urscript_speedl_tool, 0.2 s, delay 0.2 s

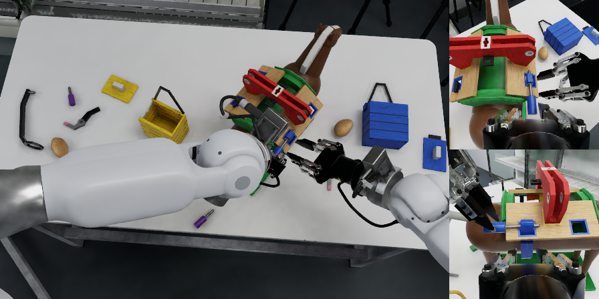R 145 910 346, -68 51 53, 62 1 78, 32. L 103 854 314, 33 87 38, 75 0 -66, 26. Camera 1081, 0 94 35, 100 0 0

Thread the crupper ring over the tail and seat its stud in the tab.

speedl(in_tool([-0.001, 0.002, -0.001, 0.00, 0.00, 0.00]), a=5) # right
rq_move(158) # right
speedl(in_tool([0.000, 0.000, 0.000, 0.00, 0.00, 0.00]), a=5) # left
rq_move(178) # left
